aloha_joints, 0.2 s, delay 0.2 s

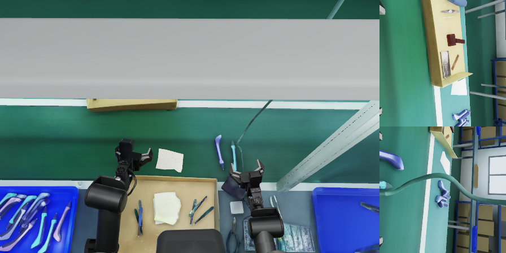R joints 18 -10 1 -108 -8 10 4, 462 -233 125, 95 13 -27, 14 -99 2, 107. L joints -2 14 0 -134 19 75 5, 488 218 220, 81 -11 -57, -15 -99 -2, 107. Camera 67 -5 1356, 41 1 -91, 1 -100 0
[-0.026, 0.237, 0.002, -2.342, 0.329, 1.302, 0.095, 1.00, 0.313, -0.181, 0.020, -1.878, -0.133, 0.182, 0.063, 1.00]

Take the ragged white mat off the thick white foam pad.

[-0.008, 0.218, 0.035, -2.428, 0.498, 1.526, 0.246, 1.00, 0.313, -0.181, 0.020, -1.878, -0.133, 0.182, 0.063, 1.00]
